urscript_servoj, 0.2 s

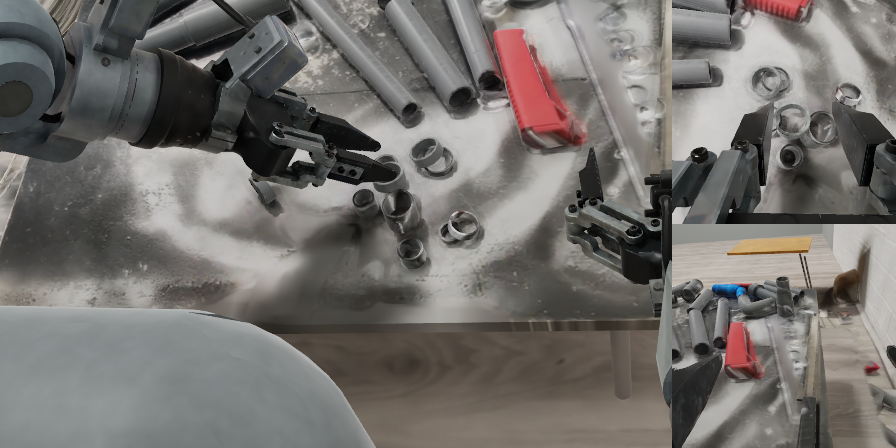R joints -102 72 31 127 16 -12 2, 416 -213 116, 95 14 -29, 14 -99 -3, 101. L joints 18 -40 38 -102 -60 39 16, 451 3 56, 21 -68 -71, -84 -49 22, 38. Camera -3 -199 699, 50 29 -82, 15 -96 -25
servoj([-1.7746, 1.2535, 0.5369, 2.2224, 0.2833, -0.2143, 0.0301]) # right
rq_move(0) # right
servoj([0.3153, -0.6977, 0.6637, -1.7815, -1.0478, 0.6816, 0.2814]) # left
rq_move(160) # left

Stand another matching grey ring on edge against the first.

servoj([0.2901, -0.6980, 0.6900, -1.7731, -1.0713, 0.6781, 0.2716]) # left
rq_move(158) # left
